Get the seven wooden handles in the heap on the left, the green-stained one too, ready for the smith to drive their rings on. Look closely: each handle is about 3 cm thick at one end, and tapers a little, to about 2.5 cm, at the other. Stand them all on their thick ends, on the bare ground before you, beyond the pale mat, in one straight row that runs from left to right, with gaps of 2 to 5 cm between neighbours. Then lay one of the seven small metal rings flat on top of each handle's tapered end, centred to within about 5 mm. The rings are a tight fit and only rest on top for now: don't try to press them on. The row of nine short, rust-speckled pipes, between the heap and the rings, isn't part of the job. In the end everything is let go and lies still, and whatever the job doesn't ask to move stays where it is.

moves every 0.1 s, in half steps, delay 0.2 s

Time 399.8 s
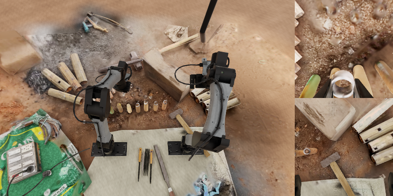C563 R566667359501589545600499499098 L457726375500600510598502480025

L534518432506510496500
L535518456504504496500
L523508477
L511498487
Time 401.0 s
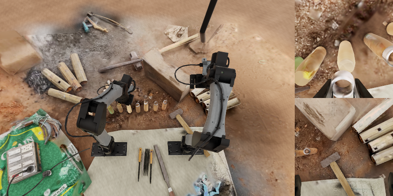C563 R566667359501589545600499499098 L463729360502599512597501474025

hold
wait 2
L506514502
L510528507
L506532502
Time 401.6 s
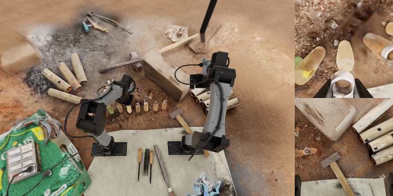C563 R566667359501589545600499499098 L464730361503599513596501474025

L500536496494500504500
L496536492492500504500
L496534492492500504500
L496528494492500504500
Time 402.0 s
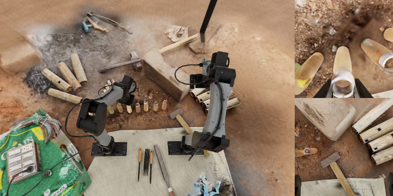C563 R566667359501589545600499499098 L465732362504599516596500473025

L496524494492500504500
L496522494494500504500
L496520496494500504500
L496520494494500504500
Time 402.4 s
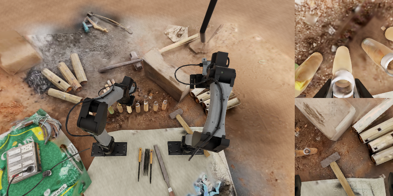C563 R566667359501589545600499499098 L465733361504599515596500473025

L496518496494500504500
L496514496494500504500
L498508498
hold
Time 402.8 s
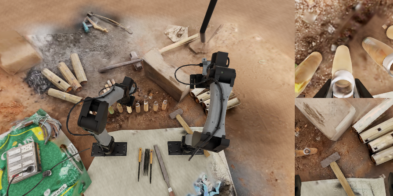C563 R566667359501589545600499499098 L465735361503599513596501473025

hold
hold
hold
L500498502500500500524
L500498504502500500524
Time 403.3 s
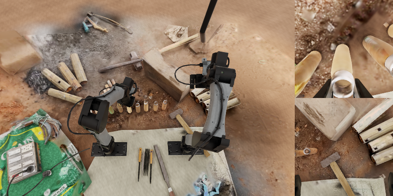C563 R566667359501589545600499499098 L465736360503599512596501473025

L500498504502500498514
hold
hold
hold
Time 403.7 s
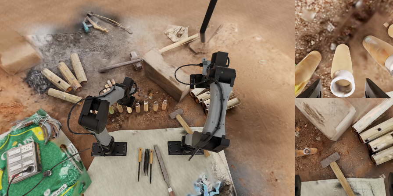C563 R566667359501589545600499499098 L465736360503599512596501473048

L501480510
L505460518
L508442537
L509434551506500498500
L513454577508504496495
L514474601510508495495
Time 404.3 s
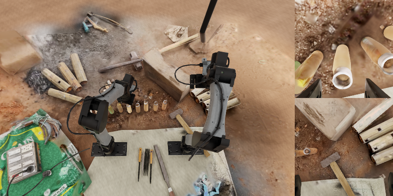C563 R566667359501589545600499499098 L466728364503599512596501473048

L510504627510514495500
L509522643510518495500
L505544651512520495500
L503556650514520493500
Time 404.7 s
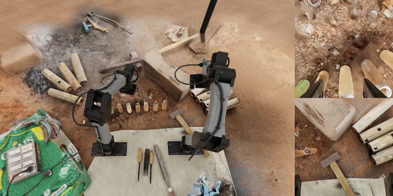C563 R566667359501589545600499499098 L469728387505598518595500469044

L494572638512520495500
L488582630512520495500
L480586597510518495500
L474584567508516496500
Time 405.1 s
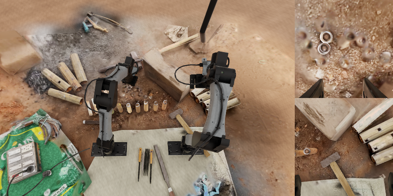C563 R566667359501589545600499499098 L468739408509597523593501463044

L476562537504512496500
L481546523504508498500
L491522515504506496500
L495510510502506496500
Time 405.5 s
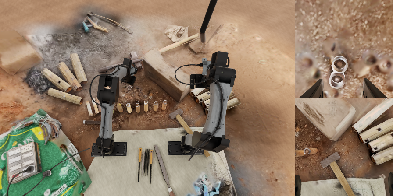C563 R566667359501589545600499499098 L464752415510596525591501459044

L496508504
L496508504
L496508504
L496508504
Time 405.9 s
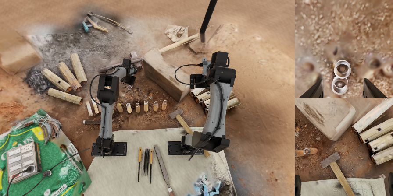C563 R566667359501589545600499499098 L464752416511596526591501458044

L496506504
L498502506
L502498506
L502496504
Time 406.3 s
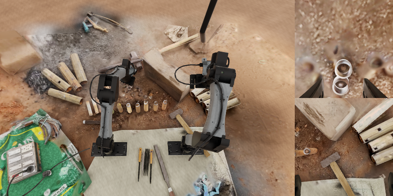C563 R566667359501589545600499499098 L463754416512596525590499457044

hold
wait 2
L504514500
L508532498
L508546492
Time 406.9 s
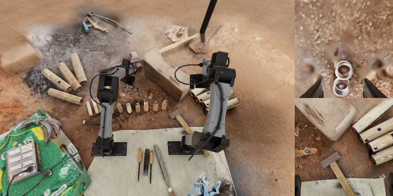C563 R566667359501589545600499499098 L464753417513596527590500457044

L505558482494500502500
L503552478492500502500
L504544474492500504500
L503538476492500504500
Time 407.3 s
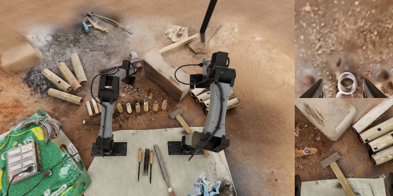C563 R566667359501589545600499499098 L464758419513595529590501457044

L503534478492500502500
L501532478492498502500
L501526480494500502500
L503520480494500502500
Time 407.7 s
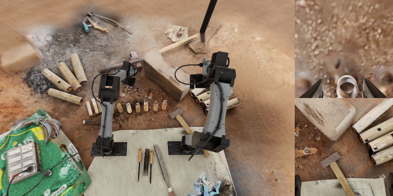C563 R566667359501589545600499499098 L464761419513595529590500457044

L503518478492500502500
L503518478492500502500
L503518478492500502500
L501518480492498502500
L499514482494498502500
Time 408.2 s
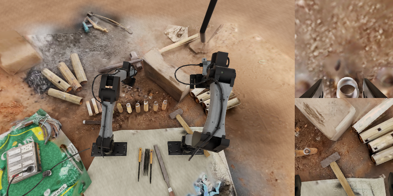C563 R566667359501589545600499499098 L464762419513595529590500457044

L501510488
L502504494
hold
hold
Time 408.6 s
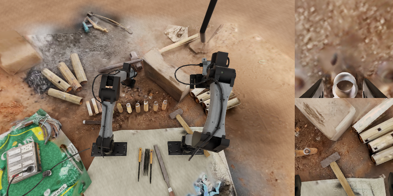C563 R566667359501589545600499499098 L464764417513596526590500457044

hold
hold
hold
L498498500500500502475
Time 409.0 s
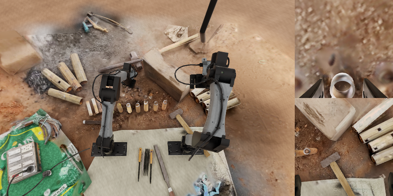C563 R566667359501589545600499499098 L464764417513596526590499457044

L498498500500500502475
L500498502502500500489
L500498504502500500494
L500498502502502500494
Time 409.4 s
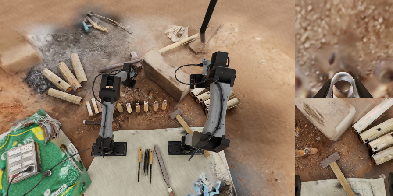C563 R566667359501589545600499499098 L464764416513596526591499458025

L500498502502502500494
L503478510500500500504
L505456520
L503416522
L502382526510500499500
L487354491510492499500
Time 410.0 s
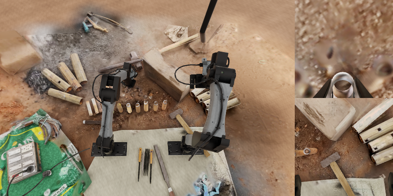C563 R566667359501589545600499499098 L464761416512597522590498457025

L474316468516484497500
L462302434518476497500
L454320401516472499500
L446364371510468499500
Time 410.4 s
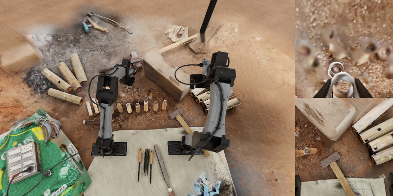C563 R566667359501589545600499499098 L462742407511597522592498461025

L439396354506466500500
L439428348504464500500
L443448352506466500500
L453480377506470500500
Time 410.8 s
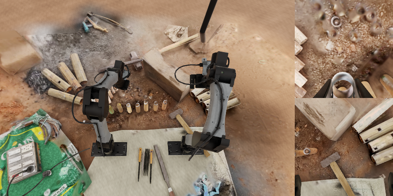C563 R566667359501589545600499499098 L455725382507597523597499475025

L460506399506474500500
L473522442506480500500
L480526473506486500500
L486510497508490500500
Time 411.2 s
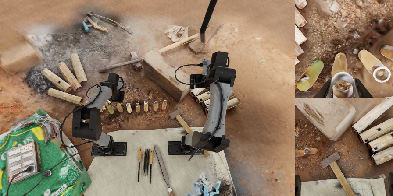C563 R566667359501589545600499499098 L449727362503597524599500486025

L488496501506492500500
L490486505506494500500
L492484508508496498500
L492484508508496498500
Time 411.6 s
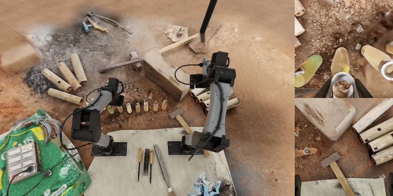C563 R566667359501589545600499499098 L449730361503597524599500489025

L492484508508496498500
L494486506506498500500
L496490504
L498494502
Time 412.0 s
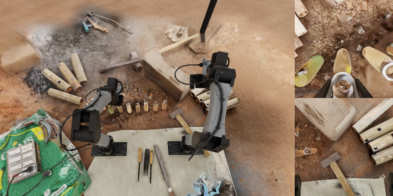C563 R566667359501589545600499499098 L448729361502597526599500490025

L498496502
hold
hold
hold
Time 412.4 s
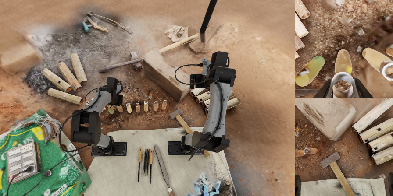C563 R566667359501589545600499499098 L447728362502596527600500490025

L500514502498500498500
L502528500496500496500
L502536498494500496500
L505542490490502495500
L505538488490502497500
L507534488490504495500
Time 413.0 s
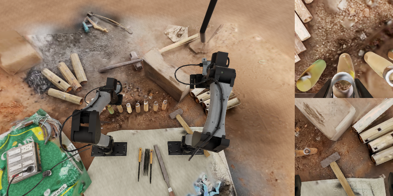C563 R566667359501589545600499499098 L447730363502596529600500492025

L507528490492504496500
L507524490492504496500
L509520490492504498500
L508520492492504498500
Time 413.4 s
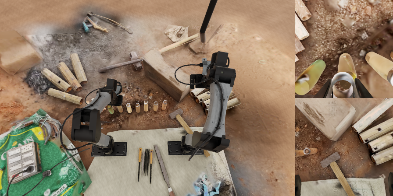C563 R566667359501589545600499499098 L446732363502596529600500492025

L508520492492504498500
L508520492492504498500
L508514492494504498500
L506508496
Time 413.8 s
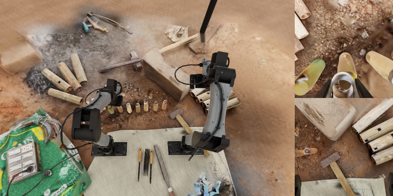C563 R566667359501589545600499499098 L447734362502596527600500492025

L506504498
L504502498
hold
hold
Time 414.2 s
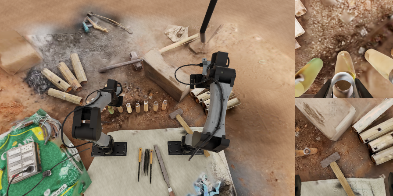C563 R566667359501589545600499499098 L447734362504597525600499491025

L500492500
L500482500
L504480500
L510476505506500500500
L509476511508500500500
L508480508508500500500
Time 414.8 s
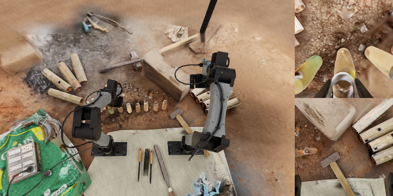C563 R566667359501589545600499499098 L447735361504597523600499490025

L502484508506498500500
L502488508506498500500
L502492508506496500500
L502494508506496500500
L500498504
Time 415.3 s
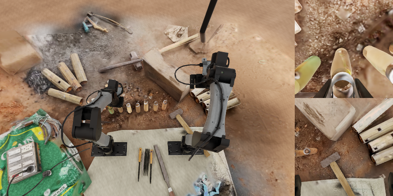C563 R566667359501589545600499499098 L448735361504597524599499489025

L500500502
hold
hold
hold
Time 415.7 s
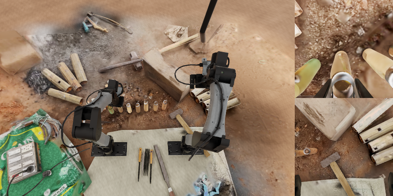C563 R566667359501589545600499499098 L448735362504597526599499489025

hold
hold
hold
hold
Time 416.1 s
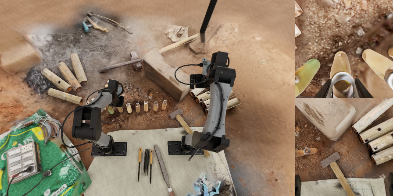C563 R566667359501589545600499499098 L449735362504597526599498490025

hold
L498498498502500500524
L498498498502502500524
L500496502502502500514
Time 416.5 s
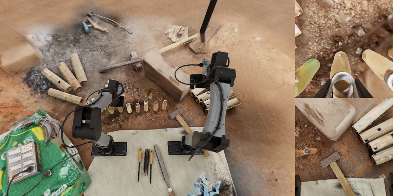C563 R566667359501589545600499499098 L449735361504597525600498491034

L500490508
L500492508
L500492508
L501476516
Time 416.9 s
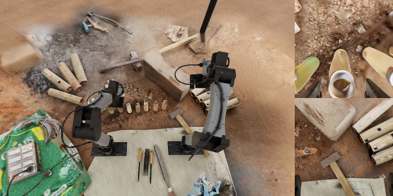C563 R566667359501589545600499499098 L449735361504597525600498491048

L503458524
L504436538
L507426549
L513438577500500500495
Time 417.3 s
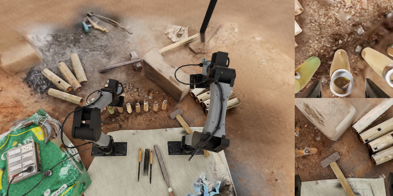C563 R566667359501589545600499499098 L449731363504597525600498491048

L520458603494500502495
L526500628488500503500
L532528636486498503500
L532560636486498503500
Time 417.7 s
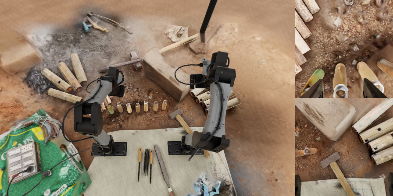C563 R566667359501589545600499499098 L452721379504597525599498489044

L532580630488498503500
L529604612488496503500
L528618598488496505500
L520618565488496505500
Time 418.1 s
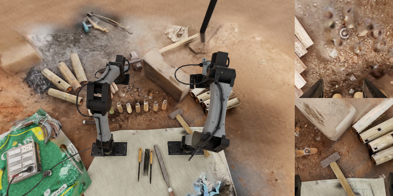C563 R566667359501589545600499499098 L457731402504598521599499489044

L514614541490496503500
L505592520494496504500
L501572512
L500548504
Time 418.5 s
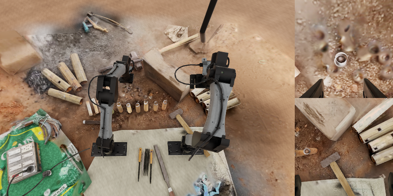C563 R566667359501589545600499499098 L460747411502599517599499489044

L500536498494498502500
L498534494494498502500
L498534494494498502500
L498534492492498502500
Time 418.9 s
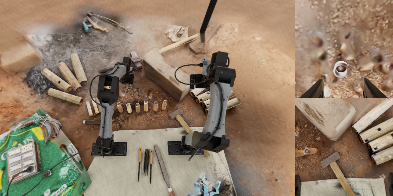C563 R566667359501589545600499499098 L461749412502598518599500490044

L499534490492498502500
L498530492494498502500
L500514496
hold
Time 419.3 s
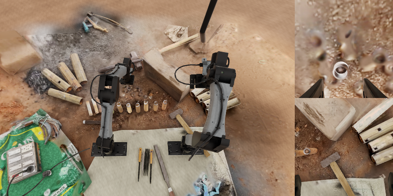C563 R566667359501589545600499499098 L460753411502599515600500490044

hold
hold
hold
hold
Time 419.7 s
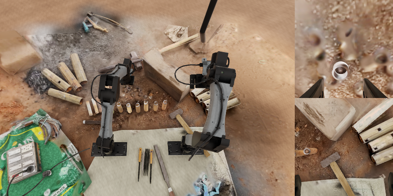C563 R566667359501589545600499499098 L460753411501599515600500491044

L492518496
L487534489
L485550481
L485558475492500502500
L489548481494500502500
L491538481494500502500
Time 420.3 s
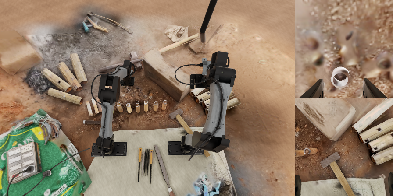C563 R566667359501589545600499499098 L460758412502598518600500491044

L491528487
L492524492
L492520492
L492512494
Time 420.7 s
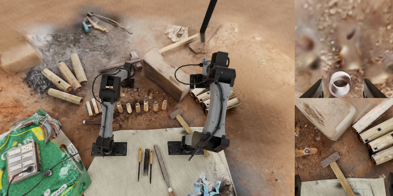C563 R566667359501589545600499499098 L460762411501599516600500491044

L492506496
L492504496
L492504496
L492506496
L492506496
L492506494
L492506494
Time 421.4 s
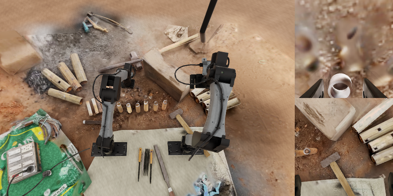C563 R566667359501589545600499499098 L460763411501599516600500491044

L494502496
hold
hold
hold
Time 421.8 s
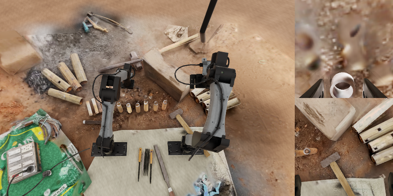C563 R566667359501589545600499499098 L459764410501599515600500491044

hold
L500500500500500500475
L500500500500500500475
L500500500500500500488
L500500500500500500494
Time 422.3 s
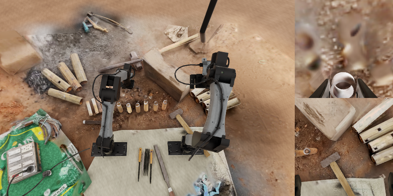C563 R566667359501589545600499499098 L459764410501599515600500491025

L500500500500500500494
L500500500500500500494
L501480510500500500504
L503460518
L503422522
L502392526508500498500
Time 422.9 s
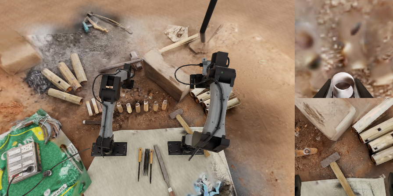C563 R566667359501589545600499499098 L459763408501599512600501491025

L484370495508496498500
L469342476514494497500
L449328441518490497500
L437342408514488499500
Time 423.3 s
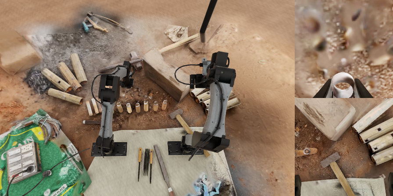C563 R566667359501589545600499499098 L457752405500600508600501492025

L435378376508486498500
L436408360506486498500
L441436354506486498500
L444452358506488498500
